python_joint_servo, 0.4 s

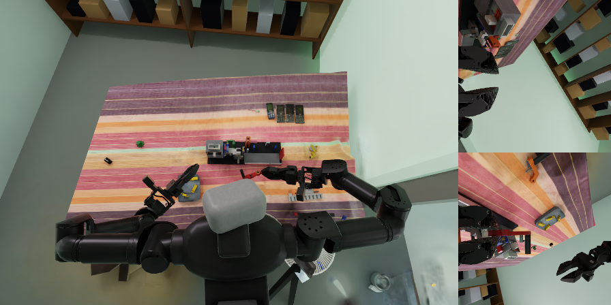R joints -57 -85 97 -107 24 -43 -10, 291 -168 192, 23 90 -38, 51 22 83, 10. L joints 46 93 -23 -137 106 -43 -34, 315 152 297, 68 -73 5, -41 -32 85, 21. Camera 66 0 1286, 30 0 -96, -5 -100 -2
right.servo_j([-1.000, -1.478, 1.699, -1.864, 0.411, -0.743, -0.169])
right.gripper.move(0.010)
left.servo_j([0.797, 1.618, -0.407, -2.399, 1.857, -0.751, -0.597])
left.gripper.move(0.021)

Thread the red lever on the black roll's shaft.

right.servo_j([-0.982, -1.482, 1.703, -1.913, 0.460, -0.663, -0.266])
right.gripper.move(0.000)
left.servo_j([0.737, 1.510, -0.342, -2.425, 1.861, -0.607, -0.495])
